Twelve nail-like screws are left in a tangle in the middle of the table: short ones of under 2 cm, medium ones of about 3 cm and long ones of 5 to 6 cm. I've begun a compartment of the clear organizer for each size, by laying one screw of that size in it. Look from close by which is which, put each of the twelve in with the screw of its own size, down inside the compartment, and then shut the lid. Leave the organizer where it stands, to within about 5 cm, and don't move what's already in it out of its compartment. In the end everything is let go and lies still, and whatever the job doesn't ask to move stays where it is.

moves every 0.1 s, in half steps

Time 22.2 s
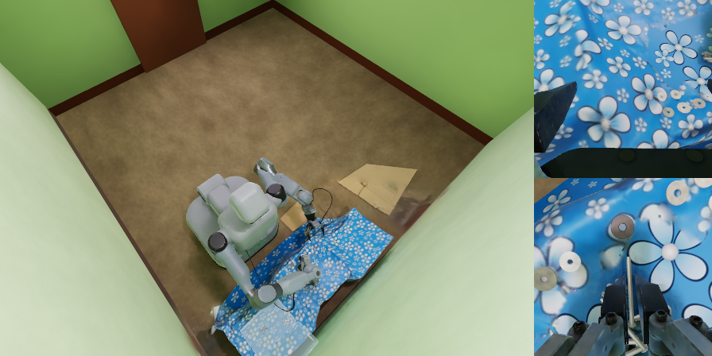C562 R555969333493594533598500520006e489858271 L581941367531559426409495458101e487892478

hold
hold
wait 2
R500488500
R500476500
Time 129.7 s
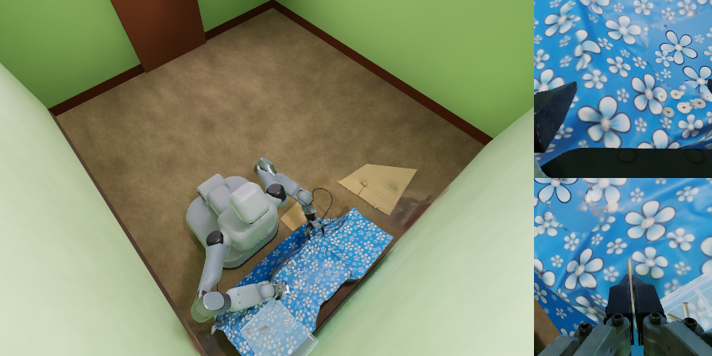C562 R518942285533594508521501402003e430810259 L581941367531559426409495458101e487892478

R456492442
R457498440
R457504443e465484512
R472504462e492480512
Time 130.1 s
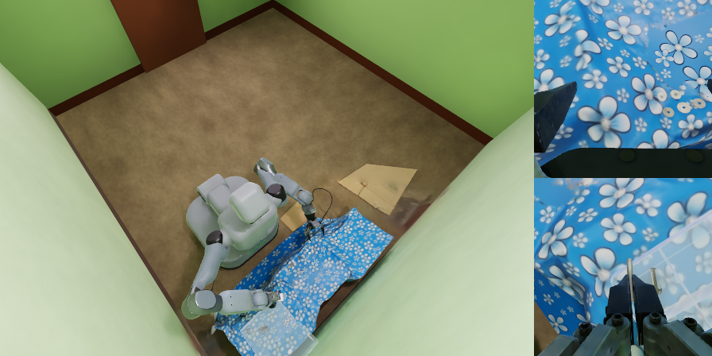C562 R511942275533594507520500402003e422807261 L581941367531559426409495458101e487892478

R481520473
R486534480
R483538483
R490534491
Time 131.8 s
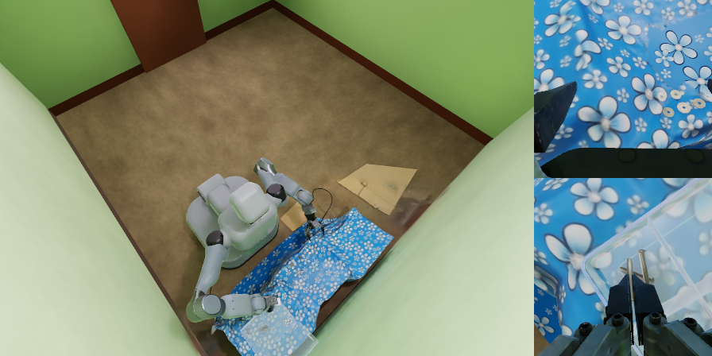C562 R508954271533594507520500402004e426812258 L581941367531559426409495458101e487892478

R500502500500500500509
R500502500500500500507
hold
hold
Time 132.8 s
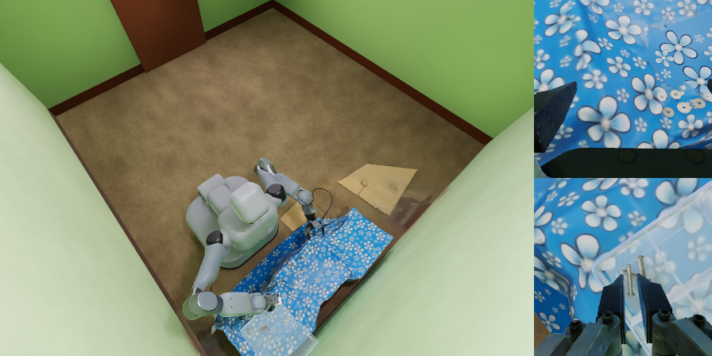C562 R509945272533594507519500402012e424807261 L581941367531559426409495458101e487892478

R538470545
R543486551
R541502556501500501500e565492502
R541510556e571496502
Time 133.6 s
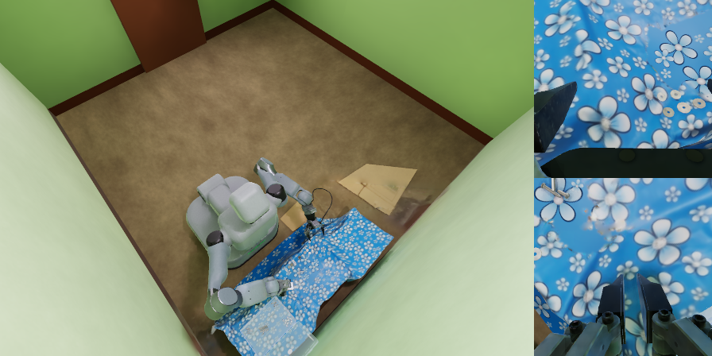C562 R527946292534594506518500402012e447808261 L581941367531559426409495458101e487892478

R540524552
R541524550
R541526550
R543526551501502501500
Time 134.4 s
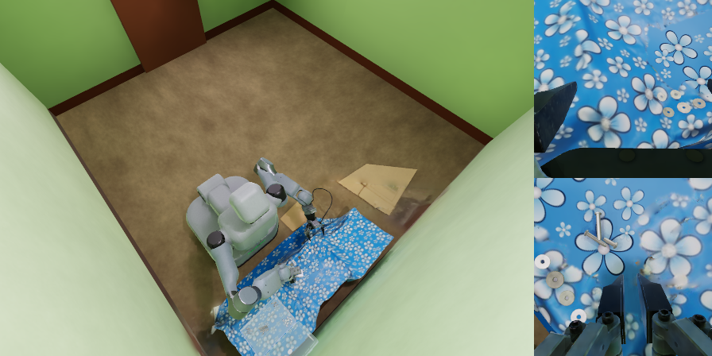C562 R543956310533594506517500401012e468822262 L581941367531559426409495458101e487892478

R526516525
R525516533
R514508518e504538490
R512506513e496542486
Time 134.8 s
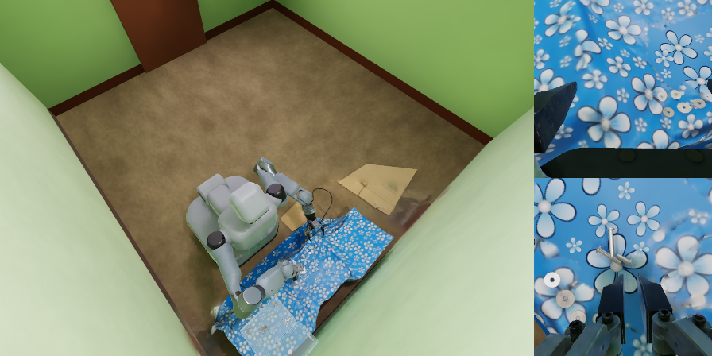C562 R547958314533594506517500401012e472828262 L581941367531559426409495458101e487892478

R512508516
R512508516
R509508514
R508506509e503528494
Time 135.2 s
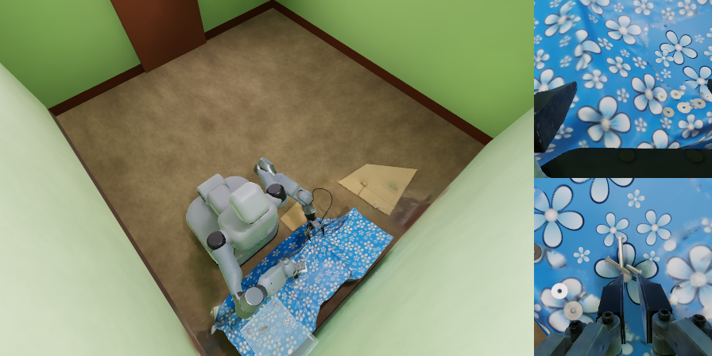C562 R549959317533594506517500401012e474832262 L581941367531559426409495458101e487892478

R508504509e498530493
R508506509
R508504509500502500500
R505504507
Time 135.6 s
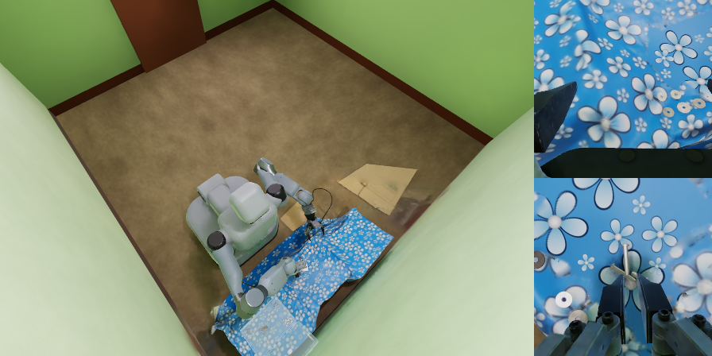C562 R551960319534594506516500401012e475835262 L581941367531559426409495458101e487892478

R502502504e498514496
Re494512495
hold
hold
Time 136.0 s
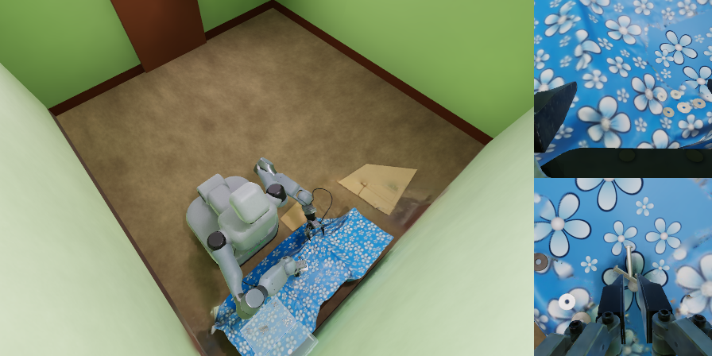C562 R551960319534594506516500401012e475837262 L581941367531559426409495458101e487892478

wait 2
R514520502
R530540505
R522542506
R507534501e503542497
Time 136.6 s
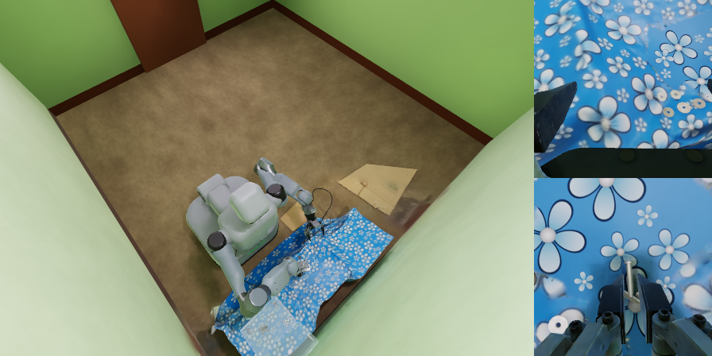C562 R555967320534594505516500401012e478842263 L581941367531559426409495458101e487892478

R500524500e493538493
R497518503
R500508503500500500494
R500504500500500500494
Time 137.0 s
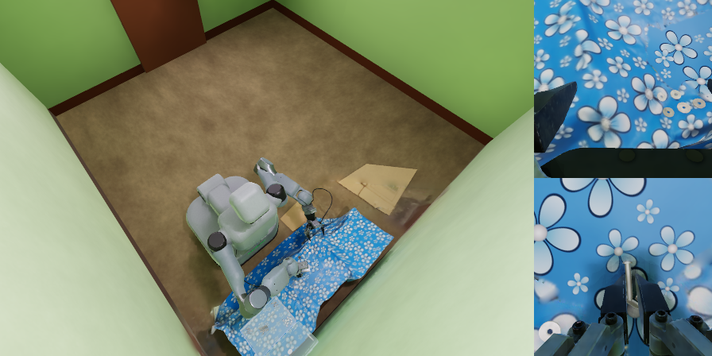C562 R555969320534594505516500401007e478846262 L581941367531559426409495458101e487892478

R499504501
R497502503
R497502503
R497502503
R497490503
R499478501
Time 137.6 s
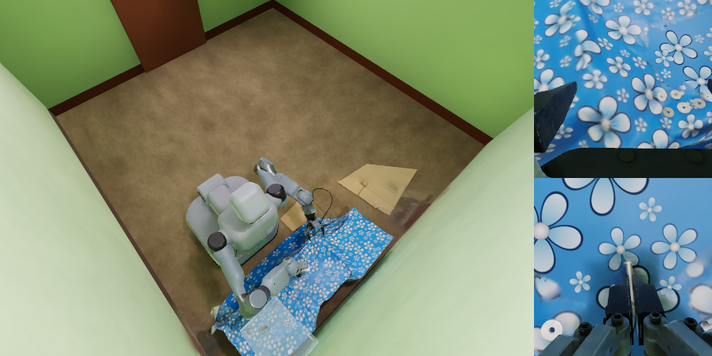C562 R555969320533594506516500401004e477845262 L581941367531559426409495458101e487892478

R498454496
R498436490
R495432485
R492434479
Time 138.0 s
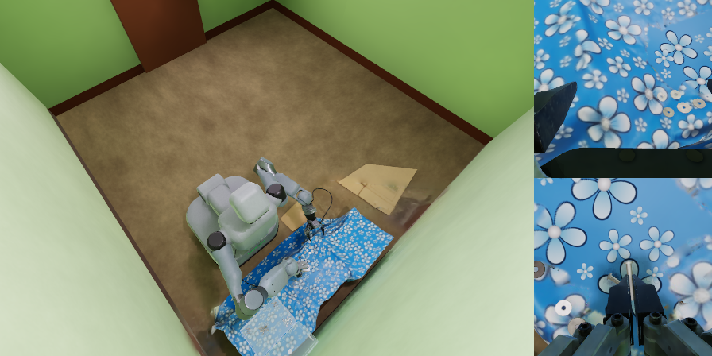C562 R553958318533594506516500401004e473839261 L581941367531559426409495458101e487892478

R495460488
R500484497
R499496501
R501496499
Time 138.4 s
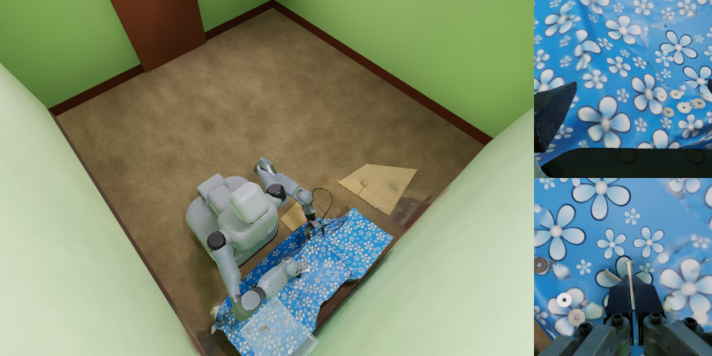C562 R552955317533594506516500401004e471836260 L581941367531559426409495458101e487892478

R501496499
R501496499
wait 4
R482492481
R462484461
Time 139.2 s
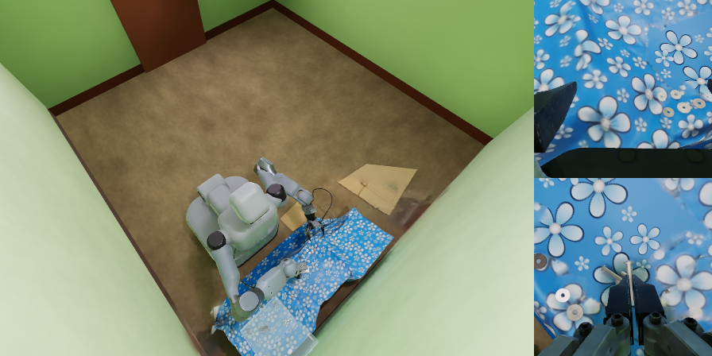C562 R550953314534594506516501401004e468834259 L581941367531559426409495458101e487892478

R455482449
R452482452e450444496
R452482452e455434503
R453480445
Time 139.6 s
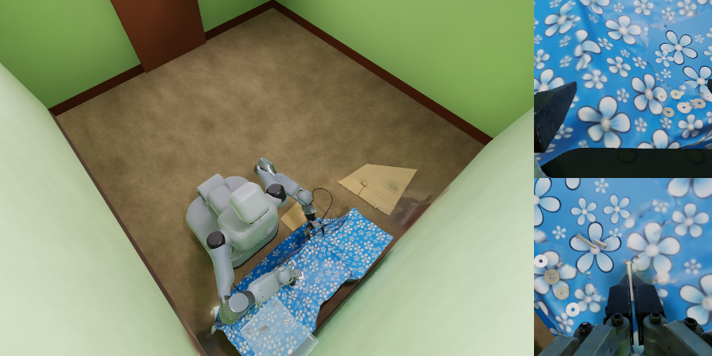C562 R541949305534594506516501401004e456824257 L581941367531559426409495458101e487892478

R452482446
R452482449e445454505
R452484452e451446510
R453482445
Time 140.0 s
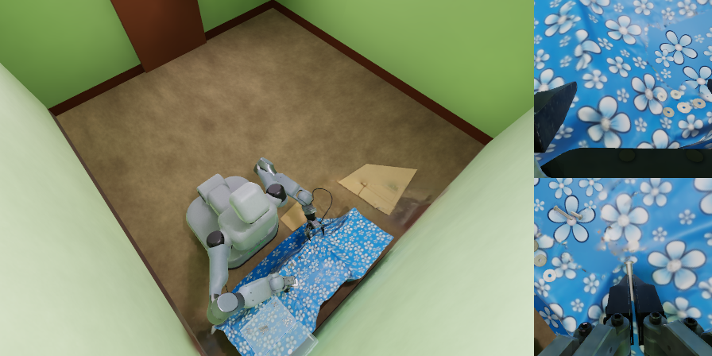C562 R531945295534594506516501401004e444816257 L581941367531559426409495458101e487892478

R452484446
R452486449e447462512
R452488449e454458518
R451490443
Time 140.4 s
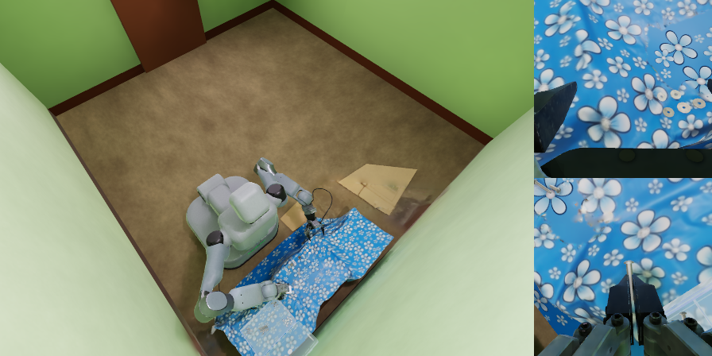C562 R522942284534594506517501401004e433810259 L581941367531559426409495458101e487892478

R450492445
R450494448e454476515
R450500448e466474518
R451504443
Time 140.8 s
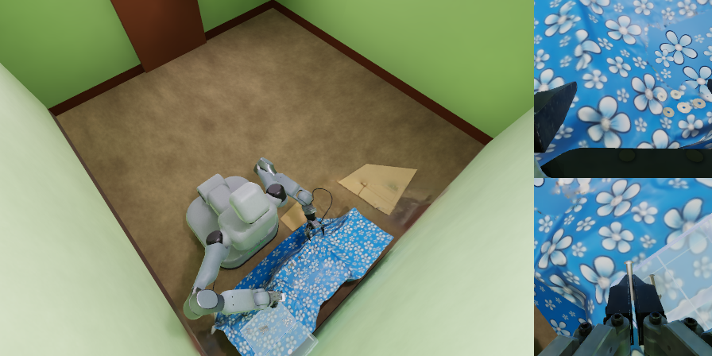C562 R512941275533594506517501401004e423807261 L581941367531559426409495458101e487892478

R470504462
R482520476
R485532481e514504496
R481538483e518504495
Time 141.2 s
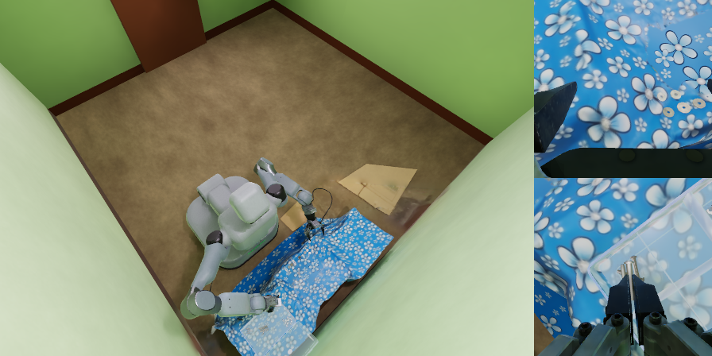C562 R508945270534594506516500401004e421807261 L581941367531559426409495458101e487892478

R487534488
R494530495
R497526497
R499520499
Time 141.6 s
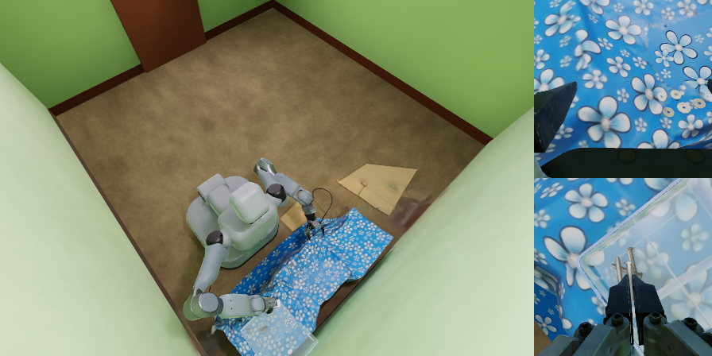C562 R507950269534594506516501401004e424809260 L581941367531559426409495458101e487892478

R500516497
R501516499
R501516499
R500516500
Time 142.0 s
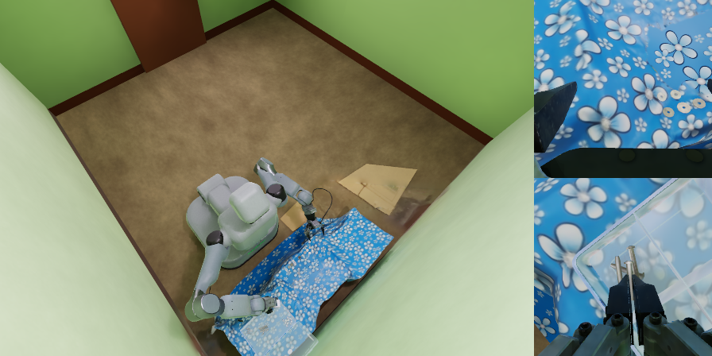C562 R507953269533594506516501401004e425811259 L581941367531559426409495458101e487892478

R500512497
R500506497
hold
hold
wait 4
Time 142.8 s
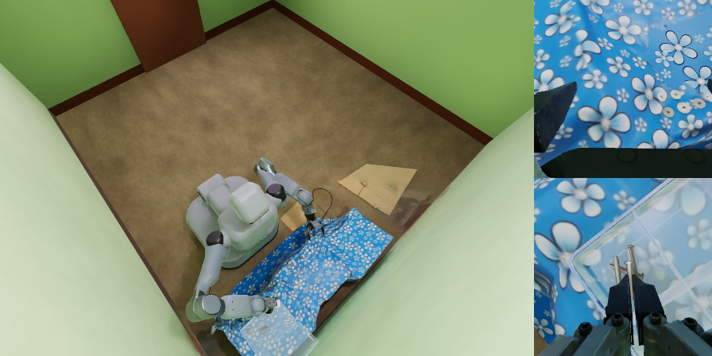C562 R507954269533594506516500401004e426812258 L581941367531559426409495458101e487892478

R500500500500500500509
R500500500500500500509
R500500500500500500506
hold
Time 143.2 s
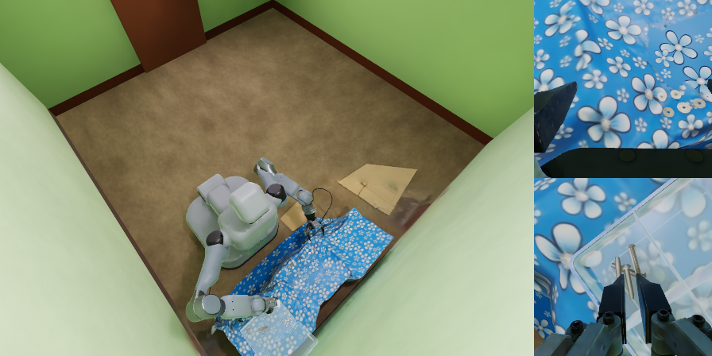C562 R507954269534594506516500401011e426812258 L581941367531559426409495458101e487892478

hold
hold
hold
R500472500
R500444500
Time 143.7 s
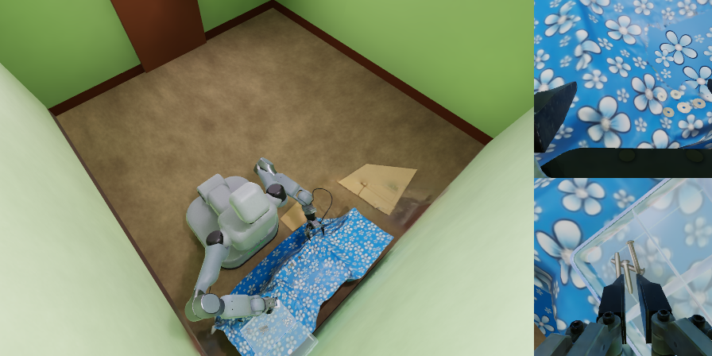C562 R506951268533594506516500401011e425810259 L581941367531559426409495458101e487892478

R518438516501492499500
R527448530501482499500
R542466543500476497500
R547482550499474499500
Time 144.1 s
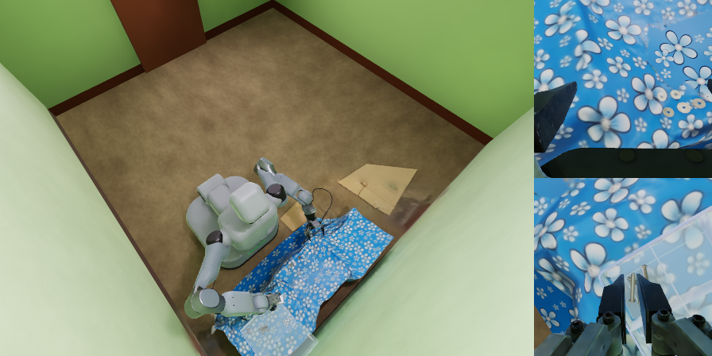C562 R512943274532594510528500404011e427804262 L581941367531559426409495458101e487892478

R549498557500472500500
R550506555501472499500
R548512554501472499500
R546514554501472499500
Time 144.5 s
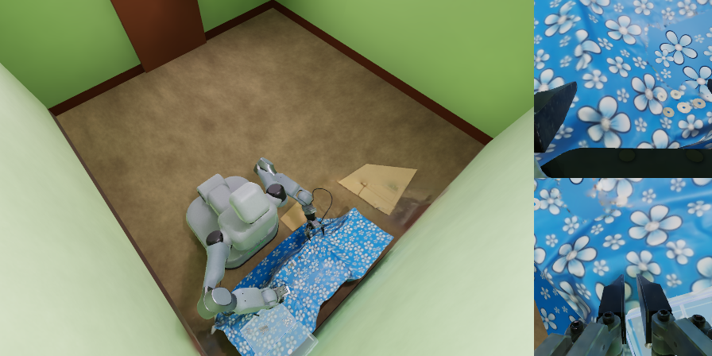C562 R521944285529594516547500412011e440805262 L581941367531559426409495458101e487892478

R546516554501472499500
R544518553501474499500
R545522551501474499500
R544524553501472501500
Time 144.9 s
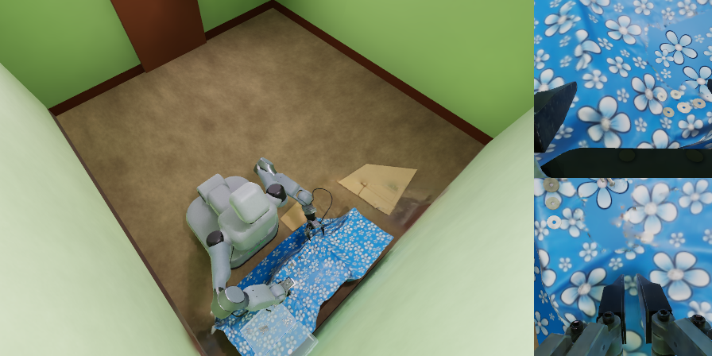C562 R530949295526594521564500423011e454808263 L581941367531559426409495458101e487892478

R545524551501472501500
R548522551501474499500e551542497
R545524551501474499500e544550493
R544524556503474500500
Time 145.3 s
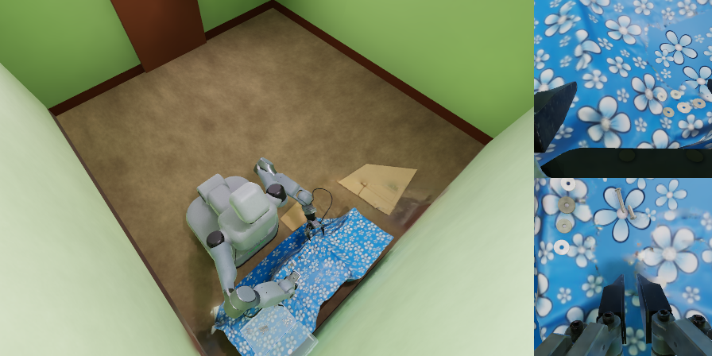C562 R537953304521594525576500435011e464815263 L581941367531559426409495458101e487892478

R527514532501484499500
R526512525501486499500e517534493
R527514530501484499500e518544492
R530512535503486500500
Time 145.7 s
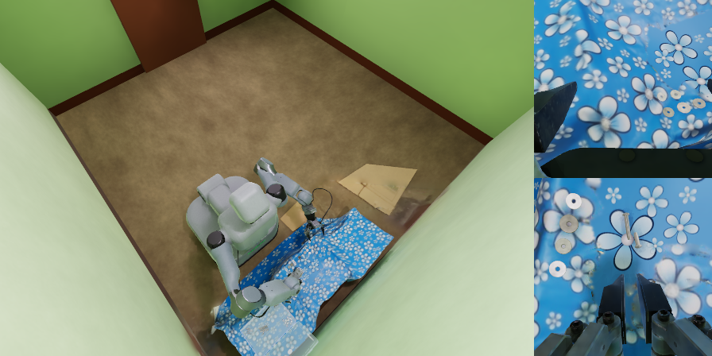C562 R543957311518594529584500446011e471822263 L581941367531559426409495458101e487892478

R517506523501492501500
R515504516501494499500e501530490
R514506518501494499500e496538486
R515506522
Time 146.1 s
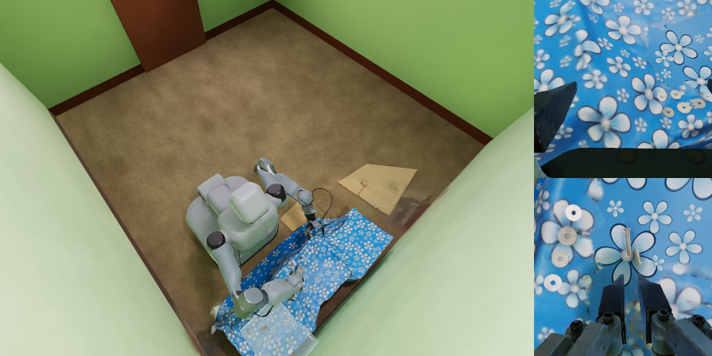C562 R546959314516594529587500450011e473827263 L581941367531559426409495458101e487892478

R514504518501496499500
R509504514
R509502514501496501500e498526493
R509502514501496501500e498530490
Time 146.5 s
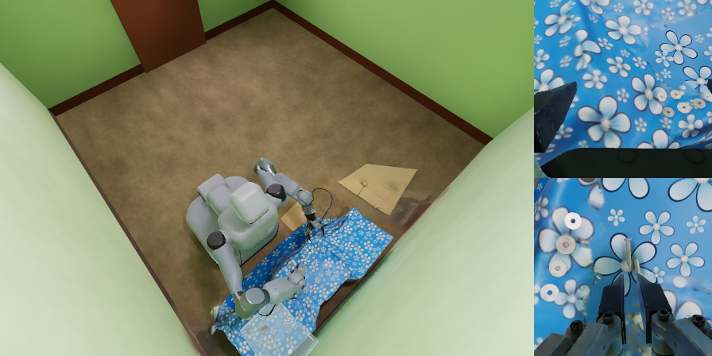C562 R548960316515594529588501453011e475830263 L581941367531559426409495458101e487892478

R512502513503498500500
R508502509
R505500507
R502498504
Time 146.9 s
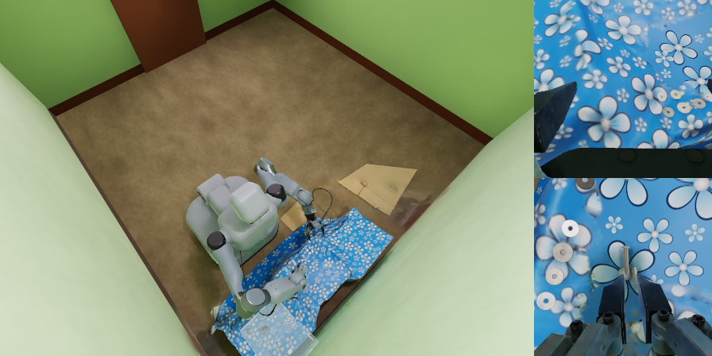C562 R549961317515594530588501453011e475833263 L581941367531559426409495458101e487892478

R502496504e494506495
R502496504
R500498503
hold
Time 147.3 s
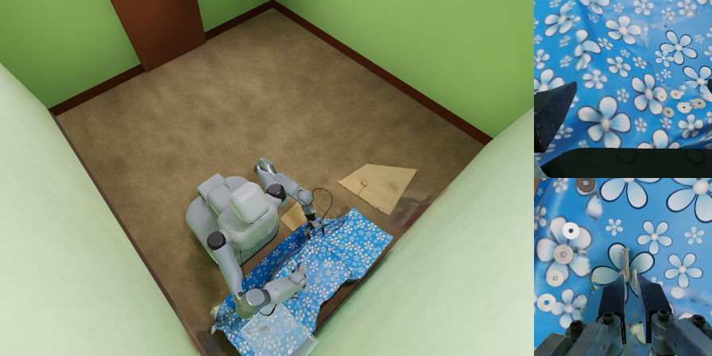C562 R550961318515594530589501454011e475833262 L581941367531559426409495458101e487892478

hold
R504520514
R509540526
R505542521
R502534504e500540494
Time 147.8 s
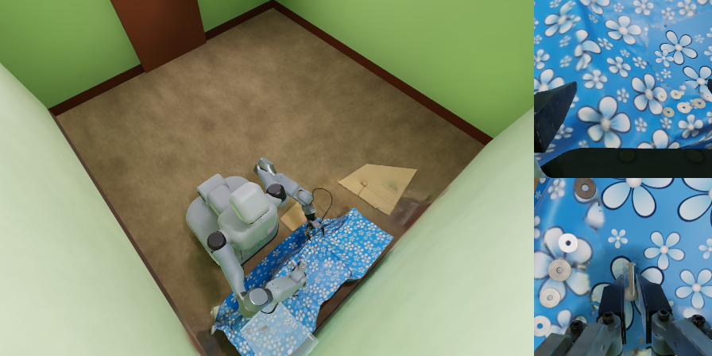C562 R550967321515594530589501454011e478838263 L581941367531559426409495458101e487892478

R501524496e492534491
R500516503
R501508501501502499494
R501504499499500499494
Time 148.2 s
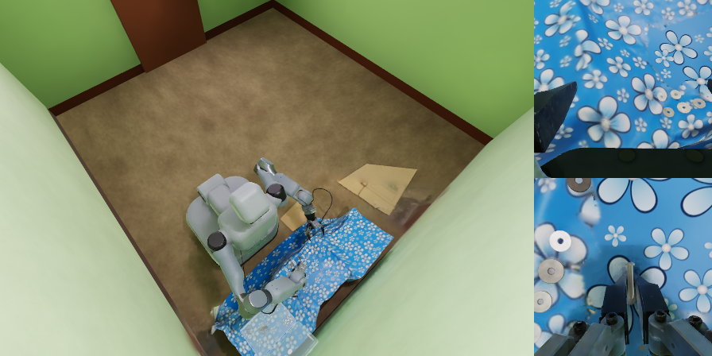C562 R551969321515594531588501453006e477843262 L581941367531559426409495458101e487892478

hold
hold
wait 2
R500490500
R500478500
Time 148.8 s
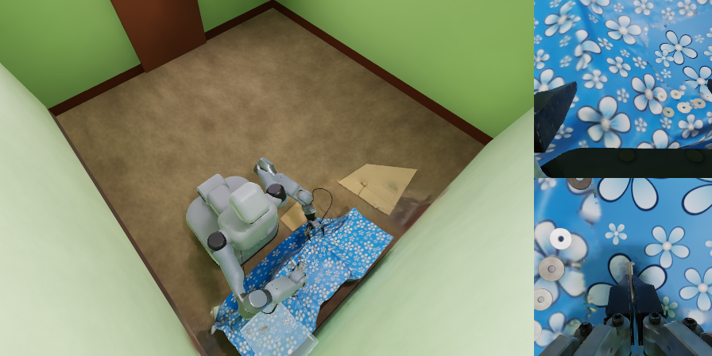C562 R550969321515594530589501454003e477842262 L581941367531559426409495458101e487892478

R498454496
R498438490
R495432482
R490434481
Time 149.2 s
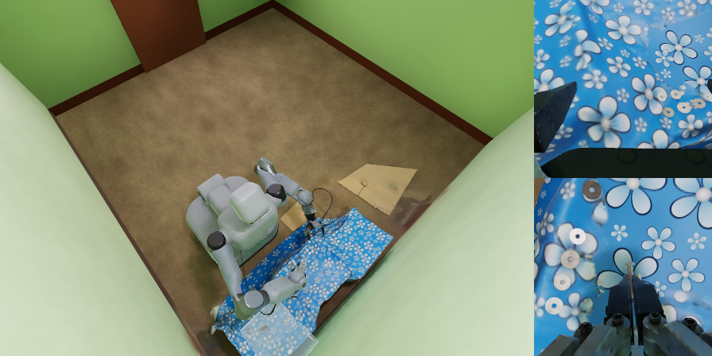C562 R549958319515594530589501454003e473835261 L581941367531559426409495458101e487892478

R494462486
R501486496
hold
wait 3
R483488480
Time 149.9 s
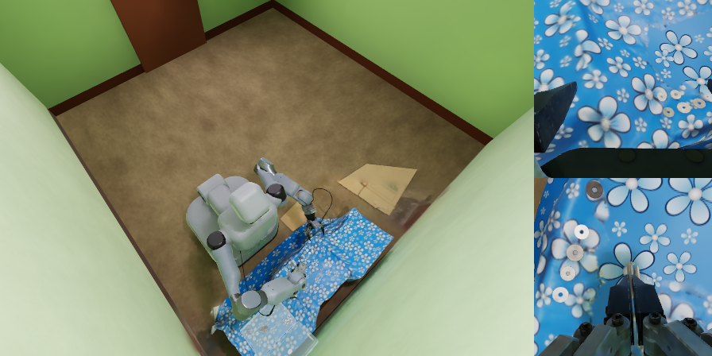C562 R548954317515594530589501454003e469831260 L581941367531559426409495458101e487892478

R464480460
R452480446
R450482450
R452480449
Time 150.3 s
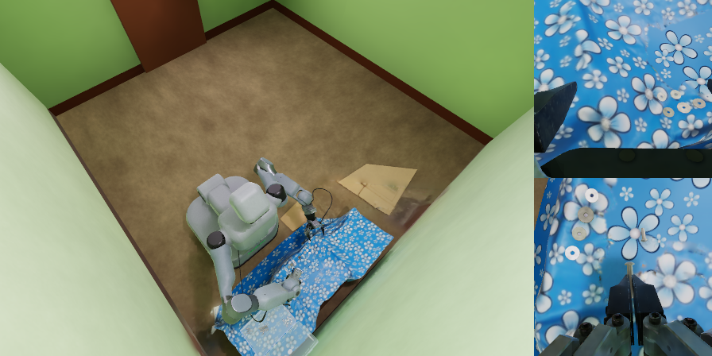C562 R539950307515594530589500454003e459827257 L581941367531559426409495458101e487892478

R453480450
R453480450
R453480450
R452482449
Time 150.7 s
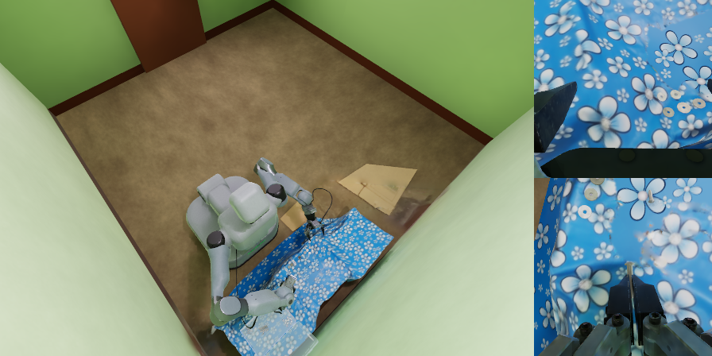C562 R529946297515594530589500454003e446822255 L581941367531559426409495458101e487892478

R452482449
R452484449
R453484447
R452488449
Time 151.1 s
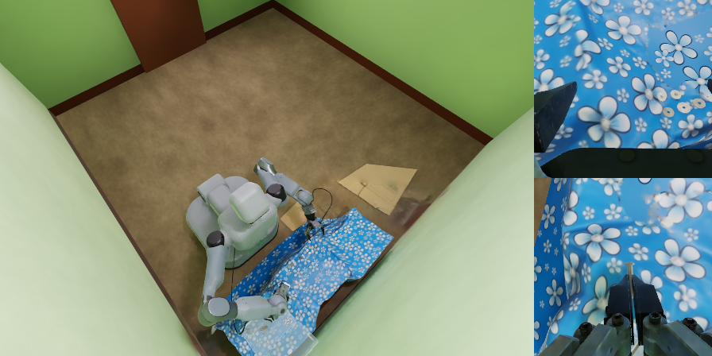C562 R521943288515594530589501454003e436820255 L581941367531559426409495458101e487892478

R452490449
R450496448
R453500447
R471502466
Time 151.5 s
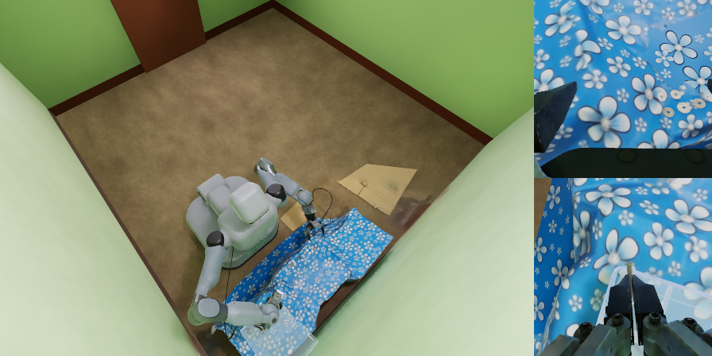C562 R510942277515594530589501454003e425819255 L581941367531559426409495458101e487892478

R483518477
R485532481
R482536481
R488532492
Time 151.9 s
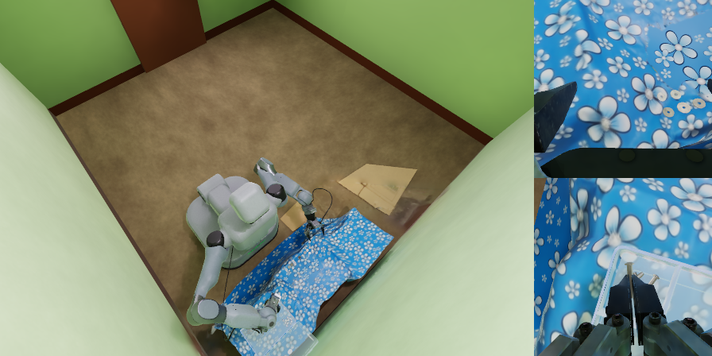C562 R508947273515594530589500454003e424821254 L581941367531559426409495458101e487892478

R497528497
R497526500
R497522500e503518494
R497518500
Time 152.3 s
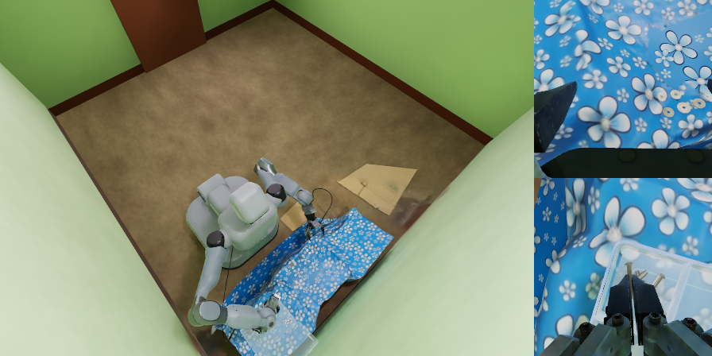C562 R507951273515594530589500454003e425824253 L581941367531559426409495458101e487892478

R500514500
R501514499
R500514500
R501512501
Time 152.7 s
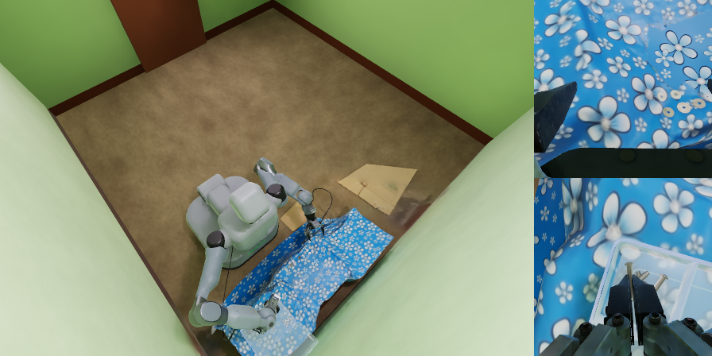C562 R507954273515594530589500453003e425826253 L581941367531559426409495458101e487892478

R500508500
R500504500
hold
hold
R500502500500500500509
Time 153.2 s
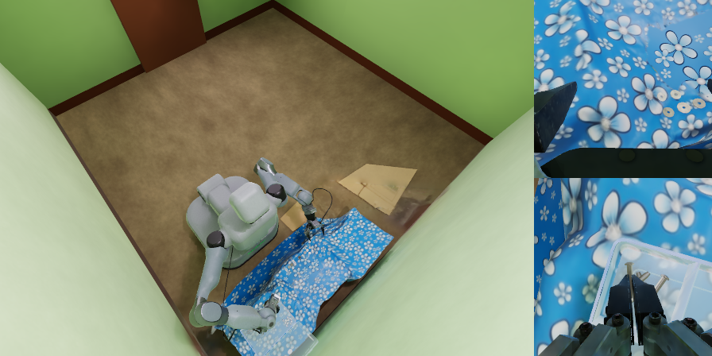C562 R507954273515594530589501454004e426826253 L581941367531559426409495458101e487892478

R500502500500500500509
R500500500500500500507
hold
hold
